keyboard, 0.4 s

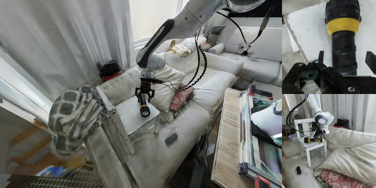R -11 495 430, -17 76 -62, -96 -27 -7, 74. Camera 827, -4 69 72, 100 6 0

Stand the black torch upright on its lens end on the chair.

> a1 f3 s1
